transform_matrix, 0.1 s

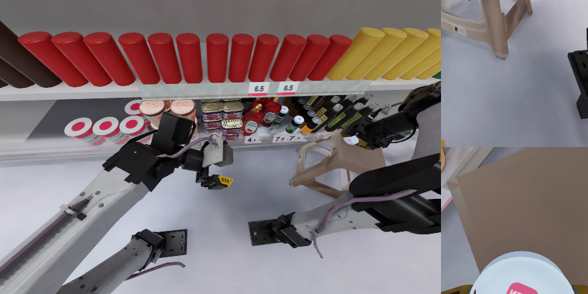R 293 -549 182, 26 -21 -94, -74 -67 -5, 45. L 198 -38 222, -10 -90 -43, -99 10 3, 70. Camera 77 11 572, 48 -8 -87, -9 -100 4
right matrix: 0.622 -0.740 0.256 0.293 -0.710 -0.671 -0.214 -0.549 0.331 -0.049 -0.942 0.182; gripper: 0.045
left matrix: -0.022 -0.994 -0.104 0.198 -0.433 0.103 -0.896 -0.038 0.901 0.025 -0.433 0.222; gripper: 0.070

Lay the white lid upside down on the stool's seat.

right matrix: 0.617 -0.752 0.232 0.282 -0.724 -0.658 -0.209 -0.550 0.310 -0.038 -0.950 0.170; gripper: 0.034
left matrix: -0.028 -0.994 -0.101 0.198 -0.429 0.103 -0.897 -0.037 0.903 0.019 -0.430 0.223
